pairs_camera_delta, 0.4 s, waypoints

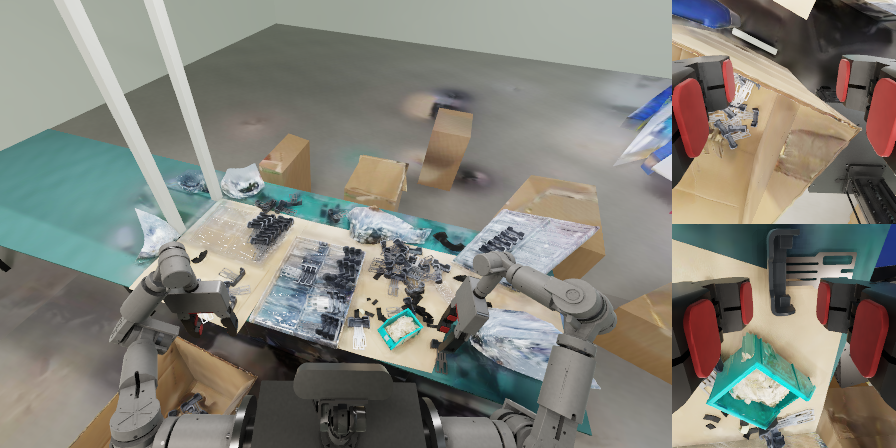R 426 455 1204, -20 76 62, -21 58 -79, 74. L -440 391 1110, -2 71 71, 100 1 2, 106. Camera 1238, 3 -70 -71

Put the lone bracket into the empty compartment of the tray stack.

R: position x=+9 y=+11 z=+15 rotation rx=-0.4 ry=+0.0 rz=+0.0 grip=-24 | L: position x=+0 y=+2 z=-1
